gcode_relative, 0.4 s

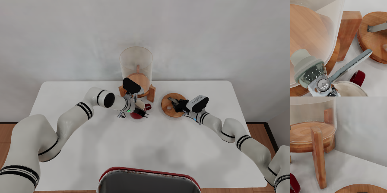R 502 -216 57, 74 42 -53, 50 -87 0, 20. L 453 -30 77, 23 -43 -87, -74 -66 14, 7. Camera 92 -3 817, 52 -6 -85, -9 -100 1

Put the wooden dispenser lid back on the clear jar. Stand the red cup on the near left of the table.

T1 G91 G1 X-0.3 Y0.1 Z16.3 A0.0 B0.0 C0.0 S0.0
T2 G91 G1 X-0.7 Y0.3 Z7.6 A0.0 B0.0 C-0.1 S0.0
